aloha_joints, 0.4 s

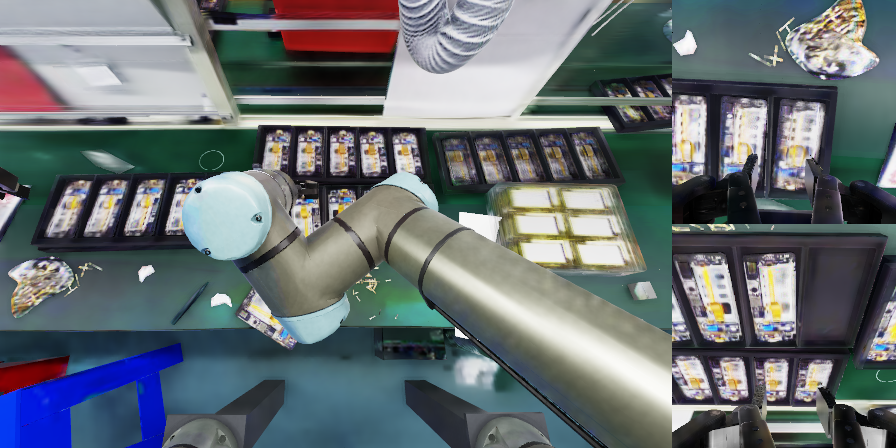R joints 128 -73 103 -149 -110 32, 502 138 206, 55 1 -83, -2 100 0, 43. L joints 116 -74 93 -115 -93 25, 496 676 199, 10 0 -100, -3 100 0, 42. Camera 235 43 699, 36 -1 -93, 0 -100 0
[2.023, -1.292, 1.630, -2.000, -1.624, 0.432, 0.48, 2.232, -1.270, 1.803, -2.600, -1.923, 0.567, 0.50]

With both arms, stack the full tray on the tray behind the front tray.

[2.080, -1.081, 1.452, -1.958, -1.588, 0.493, 0.37, 2.340, -0.994, 1.538, -2.588, -1.977, 0.659, 0.37]
